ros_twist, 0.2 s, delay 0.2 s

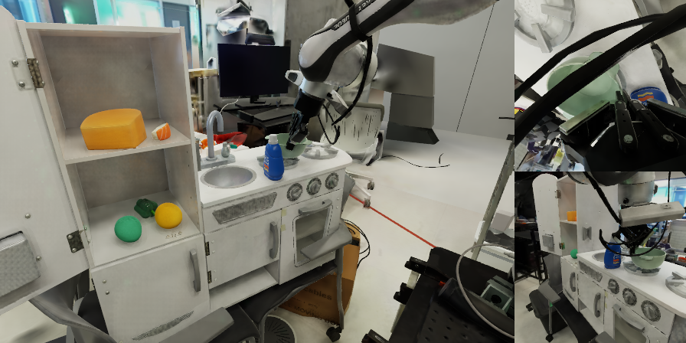R 756 -137 342, 34 9 -94, -66 73 -17, 5. Camera 273 515 606, 63 -67 -40, -73 -69 0

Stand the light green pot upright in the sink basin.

twist: {linear: {x: 0.002, y: -0.014, z: 0.108}, angular: {x: 0.00, y: 0.00, z: 0.00}}
gripper: {position: 0.000}
